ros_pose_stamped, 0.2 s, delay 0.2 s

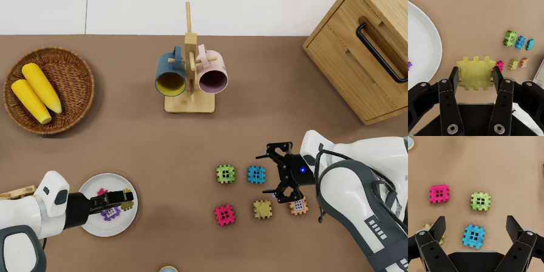R 495 -153 145, -7 64 -77, 99 15 3, 87. L 437 208 158, 10 -62 -78, 27 -73 62, 52. Camera 487 4 911, 15 -1 -99, -2 -100 1
right_pose: {position: {x: 0.4952, y: -0.1532, z: 0.1453}, orientation: {x: -0.609, y: -0.716, z: -0.233, w: 0.248}}
right_gripper: {position: 0.0871}
left_pose: {position: {x: 0.4372, y: 0.2084, z: 0.1582}, orientation: {x: 0.931, y: 0.148, z: 0.002, w: 0.334}}
left_gripper: {position: 0.0520}

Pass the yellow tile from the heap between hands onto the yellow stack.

right_pose: {position: {x: 0.4936, y: -0.0911, z: 0.1896}, orientation: {x: -0.567, y: -0.670, z: -0.332, w: 0.346}}
right_gripper: {position: 0.0874}
left_pose: {position: {x: 0.4551, y: 0.1615, z: 0.1939}, orientation: {x: 0.877, y: 0.100, z: 0.011, w: 0.470}}
left_gripper: {position: 0.0419}
